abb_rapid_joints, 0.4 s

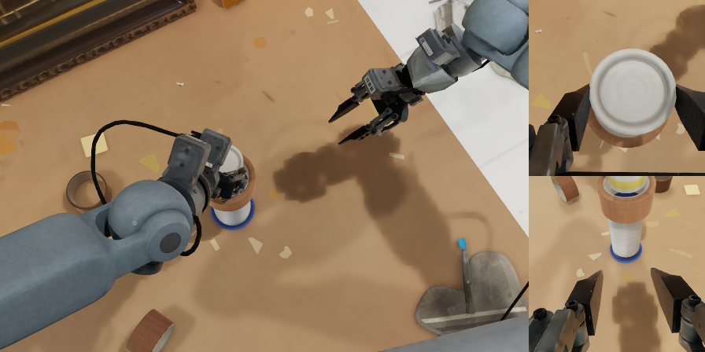R joints -11 38 -42 73 30 6 -68, 453 -146 269, -10 74 -67, 99 14 0, 42. L joints 0 -38 68 -117 -92 28 -37, 439 54 274, 46 -35 -82, -60 -80 0, 61. Camera 112 67 1190, 30 -7 -95, -24 -97 0
T_ROB_R: MoveAbsJ [-10.6,38.5,-42.1,73.2,29.9,6.2,-67.8], vmax, fine, tool0;
T_ROB_R: g_MoveTo 41.7;
T_ROB_L: MoveAbsJ [-0.4,-38.0,67.9,-116.7,-91.6,27.8,-37.4], vmax, fine, tool0;
T_ROB_L: g_MoveTo 60.9;

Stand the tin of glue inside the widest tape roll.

T_ROB_L: MoveAbsJ [1.3,-39.3,70.0,-113.6,-88.7,25.4,-35.8], vmax, fine, tool0;
T_ROB_L: g_MoveTo 20.8;
